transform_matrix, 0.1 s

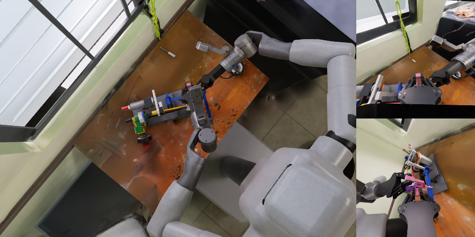R 420 -123 133, 18 95 -25, 41 -30 -86, 16. L 454 -113 174, 70 -52 -49, -60 -80 0, 16. Camera 368 78 1330, 3 -6 -100, -78 -62 1
right matrix: 0.896 0.406 0.180 0.420 -0.054 -0.301 0.952 -0.123 0.441 -0.863 -0.248 0.133; gripper: 0.016
left matrix: 0.395 -0.599 0.697 0.454 -0.298 -0.801 -0.519 -0.113 0.869 -0.003 -0.495 0.174; gripper: 0.016

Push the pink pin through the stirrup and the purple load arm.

right matrix: 0.896 0.408 0.177 0.424 -0.054 -0.297 0.953 -0.117 0.442 -0.863 -0.244 0.134; gripper: 0.000
left matrix: 0.395 -0.599 0.696 0.454 -0.298 -0.800 -0.520 -0.113 0.869 -0.002 -0.495 0.174; gripper: 0.000
